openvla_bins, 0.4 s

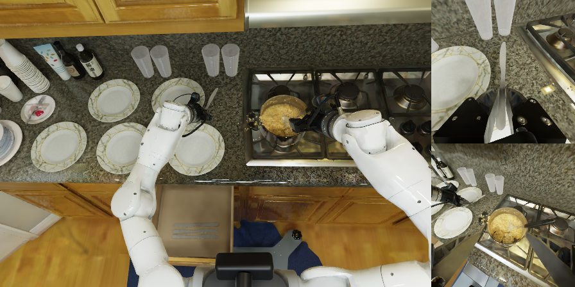R 289 -94 966, -22 -25 94, 92 -37 11, 84. L -52 -140 1290, 31 -18 93, 92 32 -25, 11. Camera 1144, -8 -46 -88

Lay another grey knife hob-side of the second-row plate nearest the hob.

128 128 128 128 128 128 254 139 102 151 125 100 77 0
